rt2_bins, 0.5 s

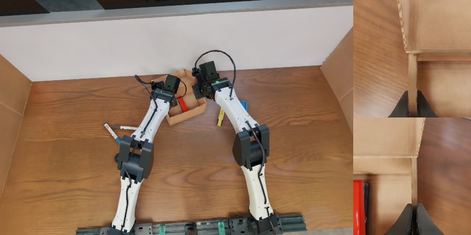R 591 -92 102, 50 17 -85, 33 -95 0, 5. L 542 88 78, 44 15 -88, 33 -94 0, 5. Camera 69 44 940, 42 -2 -91, -7 -100 -1

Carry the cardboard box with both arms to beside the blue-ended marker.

0 128 128 128 129 128 129 172 128 128 128 128 128 128 254
